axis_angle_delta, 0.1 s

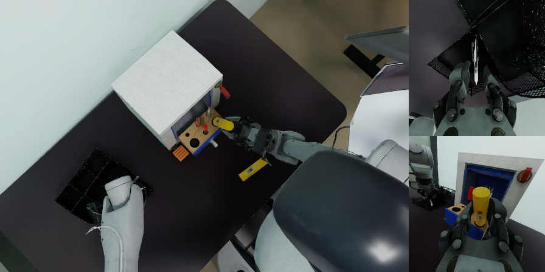R 390 -103 199, 82 47 32, 42 -88 23, 32. L 480 298 41, 16 12 -98, 93 -35 11, 26. Camera 253 126 1334, 14 -13 -98, -70 -71 0

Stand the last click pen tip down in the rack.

right position: 0.0 -0.1 -0.5; rotation: -0.04 1.00 -0.05 0.9; gripper: 2.6
left position: 0.0 0.1 -1.8; rotation: 0.79 0.61 -0.04 0.3; gripper: 2.7
